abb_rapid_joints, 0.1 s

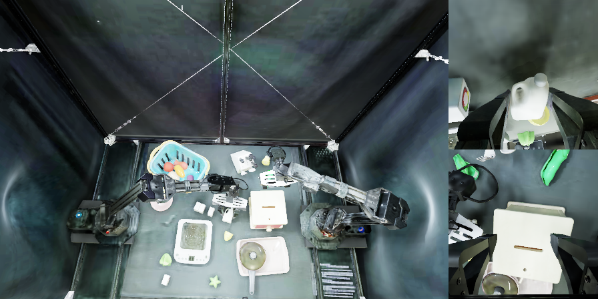R joints -27 -19 26 -2 72 58, 128 -206 220, 11 14 -98, 13 -98 -13, 60. L joints 14 43 -19 -22 72 -58, 43 -38 33, -37 -1 -93, -19 -98 9, 39. Camera -223 14 1261, 44 -2 -90, 1 -100 3
T_ROB_R: MoveAbsJ [-26.5,-19.3,26.2,-1.7,71.9,57.9], vmax, fine, tool0;
T_ROB_R: g_MoveTo 60.2;
T_ROB_L: MoveAbsJ [13.8,42.5,-19.5,-21.6,72.2,-58.0], vmax, fine, tool0;
T_ROB_L: g_MoveTo 39.1;

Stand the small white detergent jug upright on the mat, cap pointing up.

T_ROB_L: MoveAbsJ [11.3,35.1,-11.3,-17.3,62.6,-53.8], vmax, fine, tool0;
T_ROB_L: g_MoveTo 29.1;
